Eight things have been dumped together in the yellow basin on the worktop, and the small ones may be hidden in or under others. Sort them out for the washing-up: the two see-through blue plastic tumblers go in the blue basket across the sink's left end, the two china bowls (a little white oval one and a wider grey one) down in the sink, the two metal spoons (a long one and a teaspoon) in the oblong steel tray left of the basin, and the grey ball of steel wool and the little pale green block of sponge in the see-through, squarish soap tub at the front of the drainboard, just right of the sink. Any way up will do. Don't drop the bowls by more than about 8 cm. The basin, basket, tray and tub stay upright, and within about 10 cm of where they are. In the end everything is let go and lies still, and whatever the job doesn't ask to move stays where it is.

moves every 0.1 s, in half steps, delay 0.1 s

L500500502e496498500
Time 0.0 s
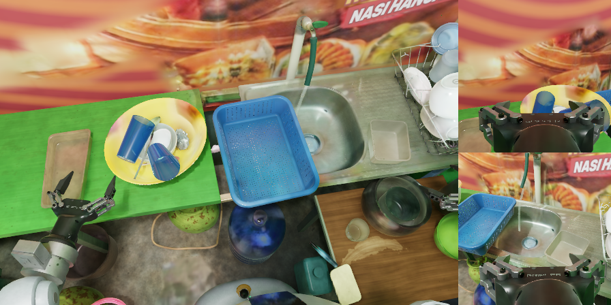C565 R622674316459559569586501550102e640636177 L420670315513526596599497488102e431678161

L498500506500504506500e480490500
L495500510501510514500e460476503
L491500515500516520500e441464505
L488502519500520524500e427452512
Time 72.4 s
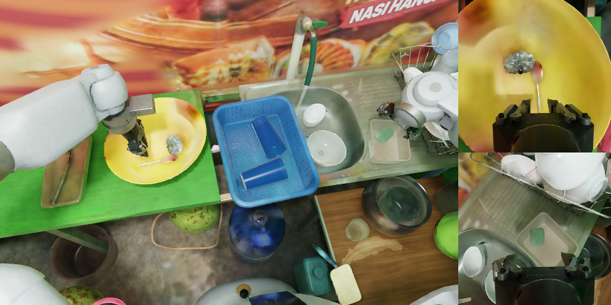C565 R617692360528591530565505425077e654613267 L438704345505600501520500402030e410581270

L514522505495496508500e534504531
L504508502e513502511
L498502502
hold
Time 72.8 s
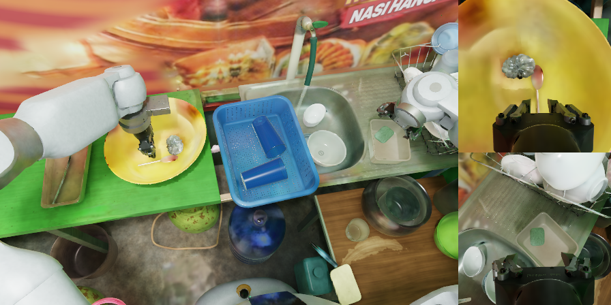C565 R617692360528591530565505425077e654613267 L441707346500600498523498403030e416582277

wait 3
L498520500
L498538500
L500548496
L500548500e518512522
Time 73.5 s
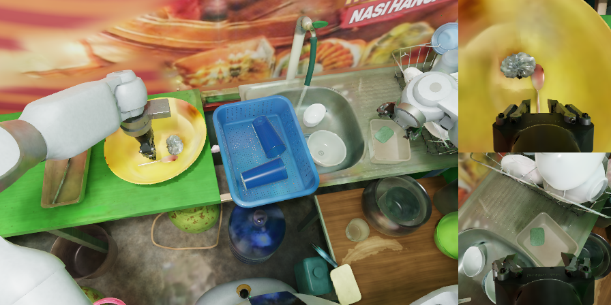C565 R617692360528591530565505425077e654613267 L441712346500600498523498403030e417584278

L500548500e524510524
L494546500
L496540500
L500532500
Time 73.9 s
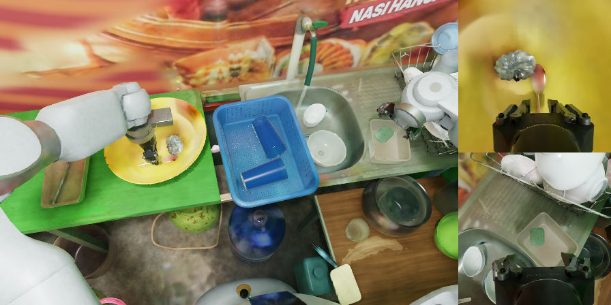C565 R617692360528591530565505425077e654613267 L440722345500600498523498403030e419587282

L500516502500500500469
L502504502500500500469e510498505
L502502500500500500480e510496505
L500500500500500500495
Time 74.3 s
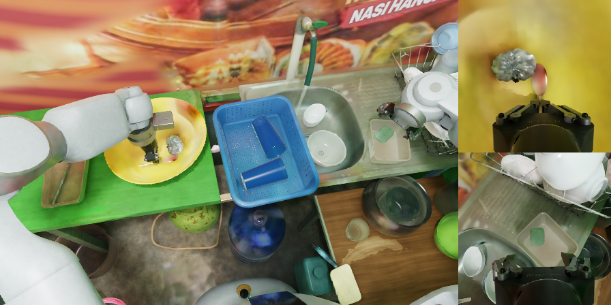C565 R617692360528591530565505425077e654613267 L440725346500600498523498403005e420589283

L500500498500500500495
L500498498500500500495
L501484492
L499470486
L489440487
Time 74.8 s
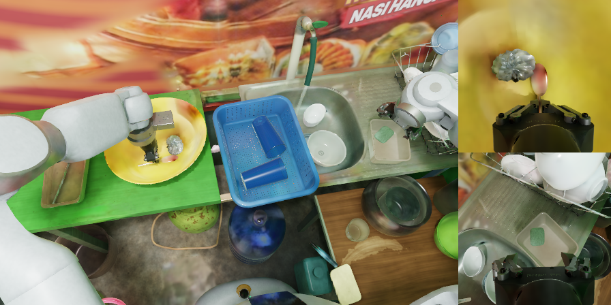C565 R617692360528591530565505425077e654613267 L441723345500600498523498403005e420587282

L479418488
L470404499e503436462
L468408499e507440464
L464408503
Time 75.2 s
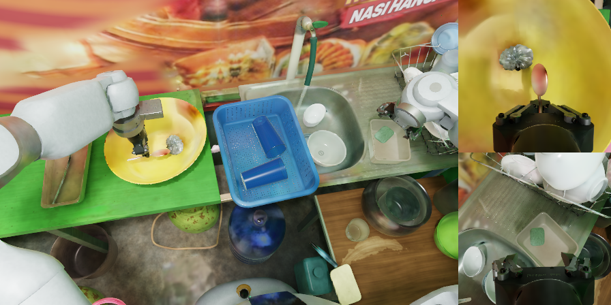C565 R617692360528591530565505425077e654613267 L436707344500600498524498403005e419577275

L464408503
L461408507
L463406509
L477444508
